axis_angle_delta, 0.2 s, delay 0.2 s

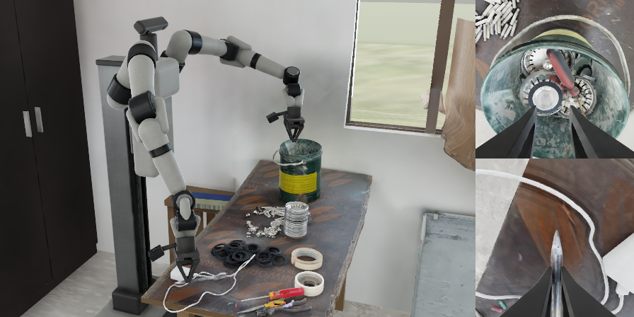R 306 -420 45, 9 -14 -99, -54 83 -17, 8. L 427 340 264, 0 -1 -100, -46 89 -1, 29. Camera 908 -1658 924, -32 88 -34, 94 34 0

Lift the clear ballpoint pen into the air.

right position: 0.2 -0.5 1.5; rotation: -0.90 -0.04 -0.43 0.8; gripper: 0.0
left position: 0.0 0.0 0.0; gripper: 3.0
